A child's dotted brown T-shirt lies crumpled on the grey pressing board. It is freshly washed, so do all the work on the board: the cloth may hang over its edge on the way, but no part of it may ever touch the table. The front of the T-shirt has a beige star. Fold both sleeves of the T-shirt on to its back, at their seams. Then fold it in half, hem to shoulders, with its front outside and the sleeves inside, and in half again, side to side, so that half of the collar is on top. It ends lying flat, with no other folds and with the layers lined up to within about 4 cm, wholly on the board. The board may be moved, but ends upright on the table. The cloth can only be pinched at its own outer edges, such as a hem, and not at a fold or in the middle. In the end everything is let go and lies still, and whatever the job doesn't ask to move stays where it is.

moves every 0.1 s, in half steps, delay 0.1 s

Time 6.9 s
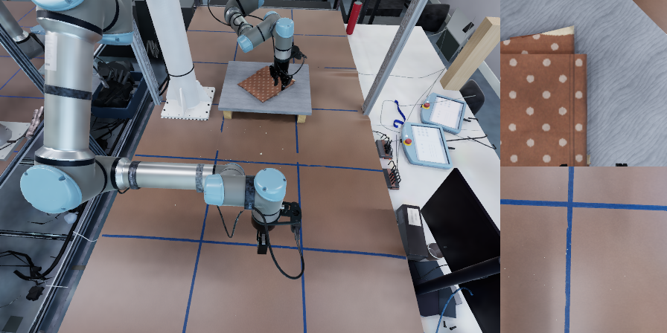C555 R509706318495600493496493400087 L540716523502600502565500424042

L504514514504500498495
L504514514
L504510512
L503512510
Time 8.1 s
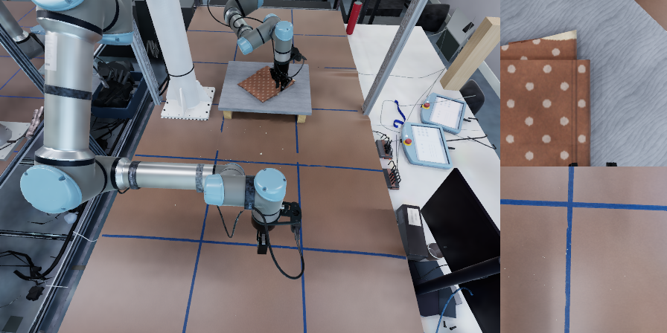C555 R509706318495600493496493400087 L541720525504600503565500424031

L501512504
L501512504
L501512506
L501510506
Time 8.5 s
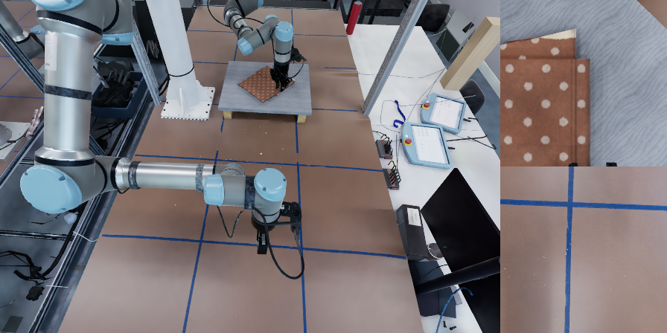C555 R509706318495600493496493400087 L541721525504600503565500424031

L501510506
L501510506
L499508504
L499508504
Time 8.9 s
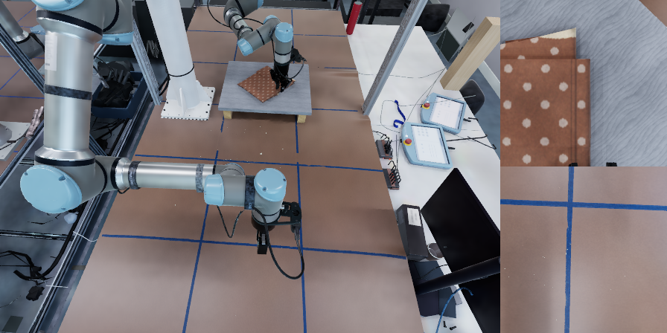C555 R509706318495600493496493400087 L541721525504600503565500424031

L499506504502500498469
L501506504502500500469
L501504506502500500469
L501504504
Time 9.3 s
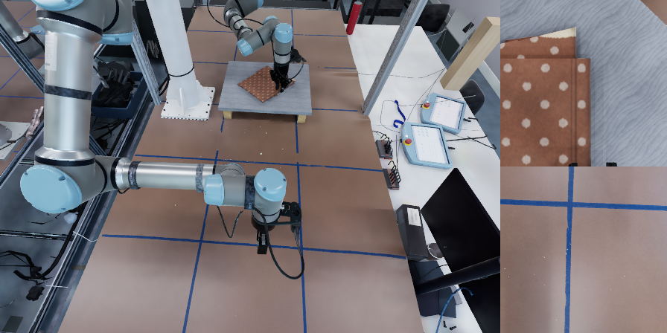C555 R509706318495600493496493400087 L541722525504600503565500424024

L501502504500500500482
L500502502500500500489
L500502502500500500489
L500500500500500500489
